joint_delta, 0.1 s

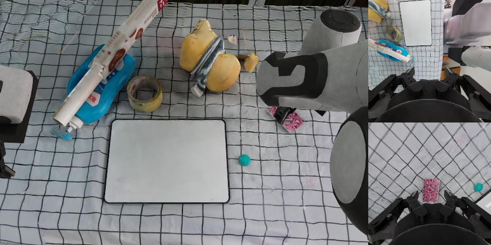R joints -4 27 0 -121 0 148 85, 570 -290 46, -2 0 -100, -72 70 1, 74. L joints -1 -42 0 -153 0 113 44, 332 245 323, 2 0 -100, -100 0 -2, 85. Camera 118 -39 869, 44 2 -90, 5 -100 0

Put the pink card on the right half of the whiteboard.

R504509497506504509511499
